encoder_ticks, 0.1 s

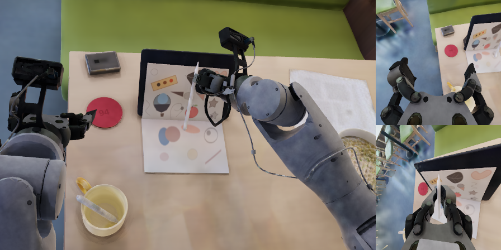R joints -51 -70 54 -86 -33 31 42, 579 -70 157, 68 37 -63, 6 -89 -46, 7. L joints 88 -85 -92 -126 79 -6 -63, 462 238 222, 81 -12 -58, -14 -99 0, 121. Camera 101 190 840, 44 -27 -85, -15 -96 23
1468,1248,2661,1064,1677,2405,2520,7,3054,1087,1000,619,2946,1983,1330,121

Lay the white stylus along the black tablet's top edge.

1431,1205,2729,1064,1696,2432,2474,0,3054,1087,1000,619,2946,1983,1330,121
